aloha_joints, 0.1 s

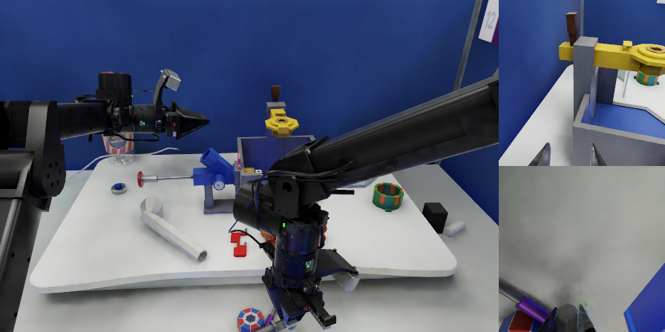R joints 51 100 68 -55 -2 120, 190 -57 -18, -4 4 -100, -93 -35 2, 12. L joints -4 140 123 -4 69 20, 579 76 150, 23 -97 -12, -97 -23 3, 28. Camera -209 29 465, 88 -6 -48, -7 -100 0
[-0.069, 2.438, 2.145, -0.071, 1.199, 0.356, 0.32, 0.882, 1.749, 1.178, -0.965, -0.028, 2.086, 0.14]

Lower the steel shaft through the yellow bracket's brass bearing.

[-0.112, 2.338, 2.090, -0.248, 1.144, 0.492, 0.33, 0.825, 1.678, 1.246, -1.041, -0.071, 1.986, 0.00]
